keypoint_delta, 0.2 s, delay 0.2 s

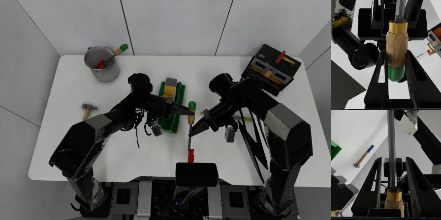R 78 656 198, -78 44 -44, -9 -78 -62, 33. L 69 613 253, 97 8 -22, 7 79 61, 23. Camera 824, -2 92 39, 100 2 0

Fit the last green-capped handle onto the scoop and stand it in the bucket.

R525497497503505503503500495 L498499500499481490502517517
